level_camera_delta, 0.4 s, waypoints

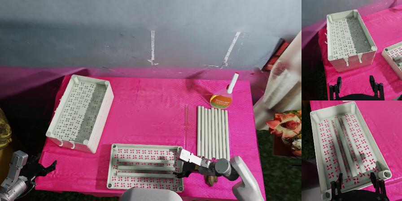R 126 1076 215, -65 74 21, 32 2 95, 69. L -437 951 213, 29 59 75, 92 3 -38, 70. Camera 1177, 0 89 46, 100 0 0

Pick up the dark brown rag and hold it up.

R656531451491534480501
